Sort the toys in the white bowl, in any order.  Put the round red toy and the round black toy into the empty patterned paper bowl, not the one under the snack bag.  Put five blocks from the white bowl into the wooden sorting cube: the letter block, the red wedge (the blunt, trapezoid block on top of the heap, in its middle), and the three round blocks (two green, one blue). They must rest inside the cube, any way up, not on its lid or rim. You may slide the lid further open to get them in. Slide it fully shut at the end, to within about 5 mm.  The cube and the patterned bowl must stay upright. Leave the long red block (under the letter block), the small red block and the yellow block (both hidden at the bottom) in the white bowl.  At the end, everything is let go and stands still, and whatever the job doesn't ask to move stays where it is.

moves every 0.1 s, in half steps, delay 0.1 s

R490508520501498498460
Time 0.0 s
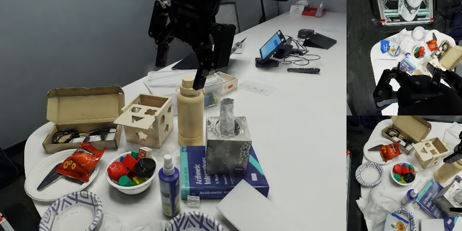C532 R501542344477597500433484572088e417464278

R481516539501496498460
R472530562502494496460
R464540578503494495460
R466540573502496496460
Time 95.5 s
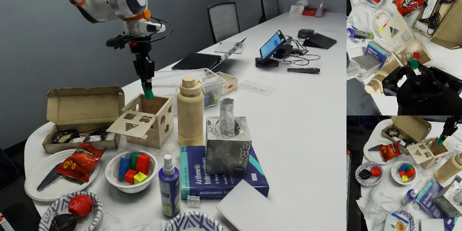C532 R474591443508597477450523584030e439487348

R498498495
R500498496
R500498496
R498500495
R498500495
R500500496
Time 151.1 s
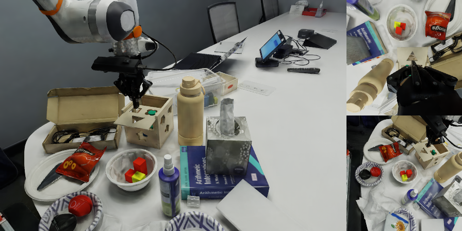C532 R467596418502600497407503536000e435469323

R496496507507496504500
R499496511507498504500
R498496513507498504500
R498496513504498504500
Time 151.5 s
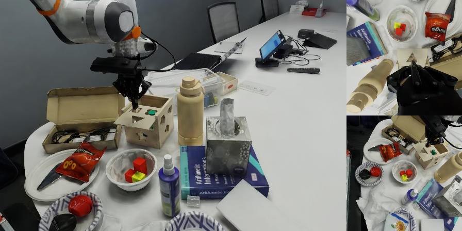C532 R466596418502600498407502536000e435469322

R499498511504498504500
R501498507
R502498505
R500500504
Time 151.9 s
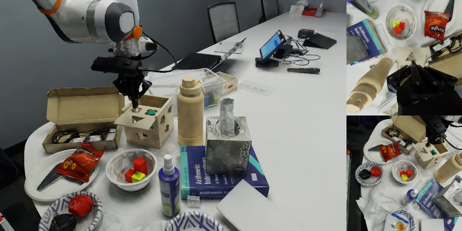C532 R467596419500600500406500535000e435469322

hold
hold
hold
hold
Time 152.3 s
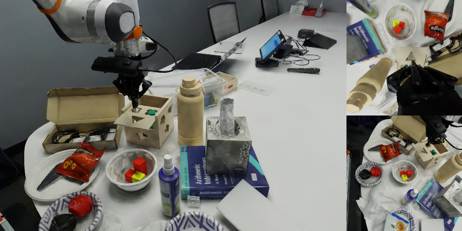C532 R466596419500600500406500535000e435469321

hold
R495504484
R488510465
R481516439
R473518420
R471524410
R472528408
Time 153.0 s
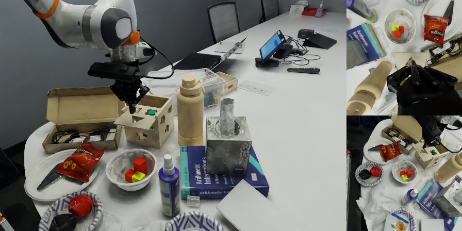C532 R464599413499600499406499535000e434468319

R480544428
R485556448
R494558468
R497558483
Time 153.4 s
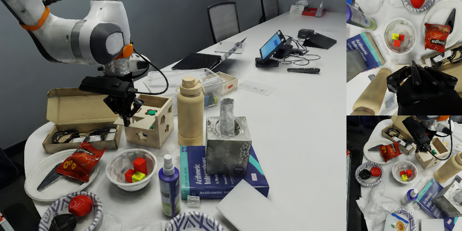C532 R460606403499600500406499535000e432467316

R507542508
R515528528
R524518550
R532510562
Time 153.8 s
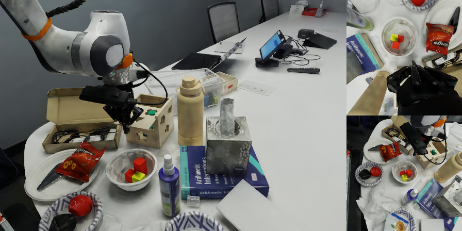C532 R460610405499600501406499535000e434468319

R531510560
R530512553
R525512544495498497500
R523512534492498498500
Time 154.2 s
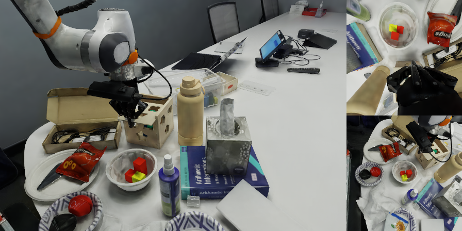C532 R463610413499600503406498535000e436470324

R522510528492500498500
R519510520492500498500
R518510518492500498500
R516510517493500496500
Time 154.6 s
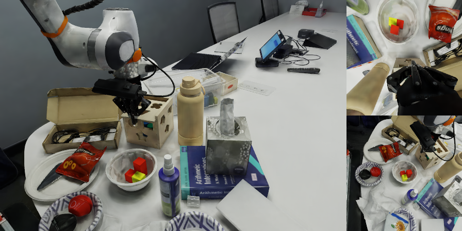C532 R465610417499600503406498535000e438472327

R518508518493500496500
R515508514493500496500
R513508509492500498500
R512508504492500498500
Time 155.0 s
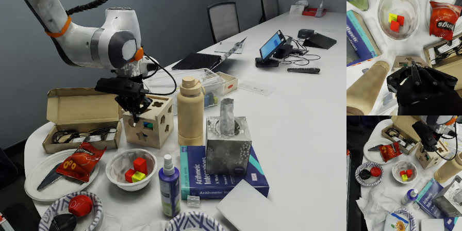C532 R466610419499600503406498534000e438472328

R511508501492500498500
R511508501493500496500
R509508500493500496500
R509506500495502497500
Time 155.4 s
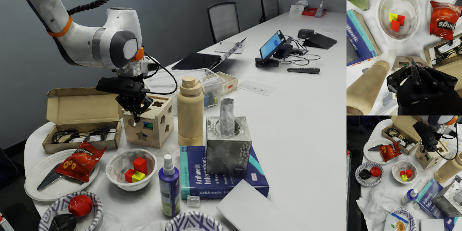C532 R466611419499600502406499534000e439473329

R504504502
hold
hold
hold
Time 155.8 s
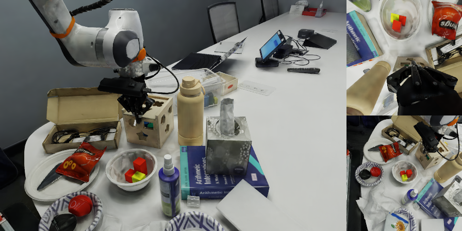C532 R467611419500600500406500535000e439474330

hold
hold
hold
R495486487
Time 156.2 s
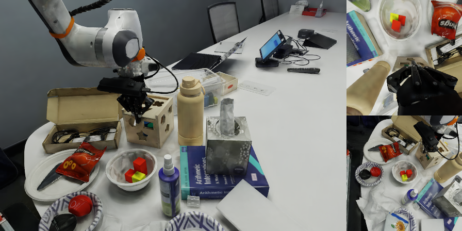C532 R467611420500600500406500535000e439473330

R491472473
R491440473
R490408475
R496384496500500500540
R499370520501500503540
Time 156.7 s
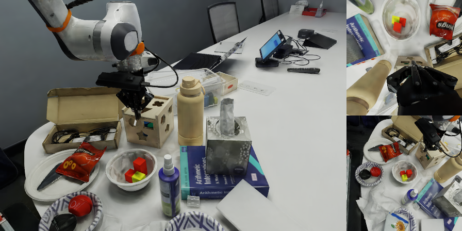C532 R468603419501600499406501535003e437471326

R503380544501500503540
R505398558500498504540
R504424560500498504540
R503444557499498506540
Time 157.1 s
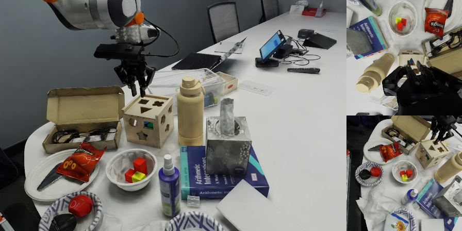C532 R470585426503600500406503535037e435469322

R499472542499498506540
R496492527499498506540
R493506514499498506534
R490510506499498506525
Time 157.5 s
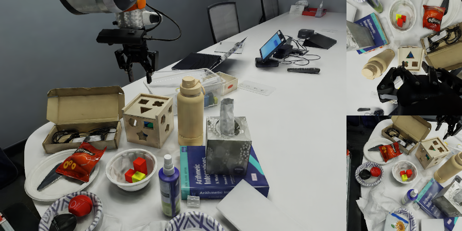C532 R471580431503600500406502535071e435470324

R489508504499498506517
R487504503499498506508
R490502502
R495502502
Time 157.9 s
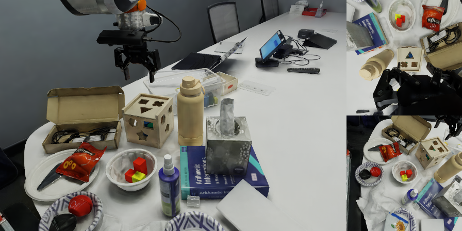C532 R470581431501600499406501535088e436470325

hold
hold
hold
hold
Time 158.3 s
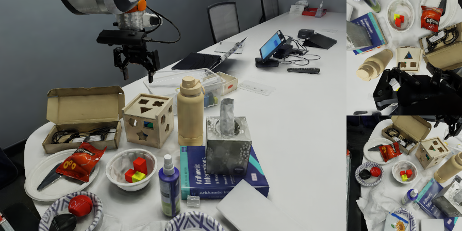C532 R470581431500600499406500534087e436471325

hold
hold
hold
hold
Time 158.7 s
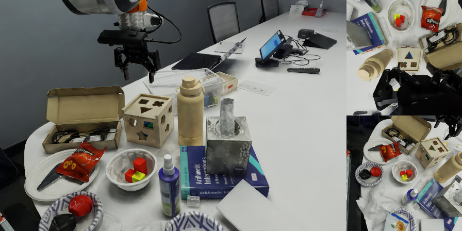C532 R470581431500600499406500534087e436471325

hold
hold
hold
hold
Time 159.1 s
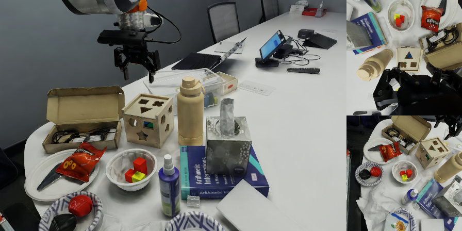C532 R470581431500600499406500534087e436471325

hold
hold
hold
hold
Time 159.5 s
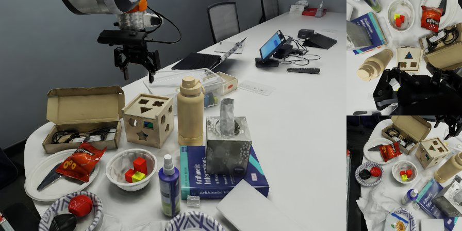C532 R470581431500600499406500534087e436471325

hold
hold
hold
hold
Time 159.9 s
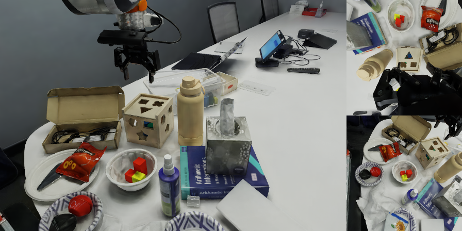C532 R470581431500600499406500534087e436471325

done
